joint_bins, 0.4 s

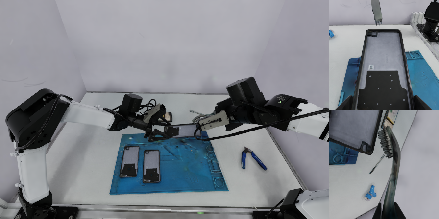R joints 43 71 62 -33 16 -84, 300 -192 237, 71 26 -65, 55 37 75, 15. L joints -39 112 65 15 51 24, 296 -4 140, -6 -94 -33, -100 6 1, 73. Camera -168 5 656, 76 1 -65, 2 -100 1

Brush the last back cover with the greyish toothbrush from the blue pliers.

98 121 115 111 94 135 0 120 136 125 132 111 129 170
